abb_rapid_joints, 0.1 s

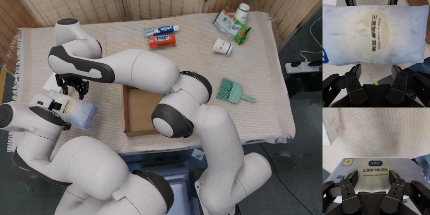R joints 27 45 28 -72 11 105 24, 407 333 206, -46 23 -86, -41 -91 -2, 60. L joints 62 -48 -36 -168 -45 123 42, 291 382 208, 18 -9 -98, -44 -90 1, 60. Camera 9 -17 1184, 30 -2 -95, -9 -100 -1
T_ROB_R: MoveAbsJ [26.6,44.9,28.1,-72.3,11.0,104.7,24.2], vmax, fine, tool0;
T_ROB_R: g_MoveTo 60.1;
T_ROB_L: MoveAbsJ [61.9,-47.7,-35.7,-167.8,-44.6,123.1,42.4], vmax, fine, tool0;
T_ROB_L: g_MoveTo 59.6;

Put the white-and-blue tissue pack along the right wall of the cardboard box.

T_ROB_R: MoveAbsJ [20.5,31.2,29.6,-90.8,17.4,110.0,26.2], vmax, fine, tool0;
T_ROB_R: g_MoveTo 59.9;
T_ROB_L: MoveAbsJ [54.6,-54.1,-35.4,-165.8,-47.1,116.0,39.7], vmax, fine, tool0;
T_ROB_L: g_MoveTo 59.9;
